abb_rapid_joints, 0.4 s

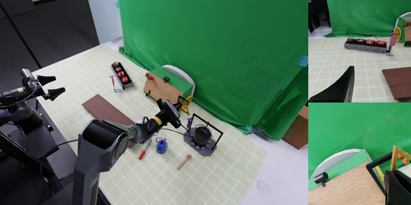R joints 22 122 -58 22 -59 19, 528 -173 142, 100 4 -5, 1 -87 -50, 5. L joints 4 0 2 -12 15 15, 181 297 168, 98 1 -19, 1 -100 -3, 100. Camera 125 -444 698, 45 48 -75, 74 -68 0
T_ROB_R: MoveAbsJ [21.6,121.5,-57.6,22.3,-58.5,19.5], vmax, fine, tool0;
T_ROB_R: g_MoveTo 4.7;
T_ROB_L: MoveAbsJ [3.7,-0.4,1.8,-12.3,14.6,14.7], vmax, fine, tool0;
T_ROB_L: g_MoveTo 99.8;

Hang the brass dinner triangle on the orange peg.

T_ROB_R: MoveAbsJ [21.2,122.3,-57.7,21.7,-58.8,19.8], vmax, fine, tool0;
T_ROB_R: g_MoveTo 0.0;
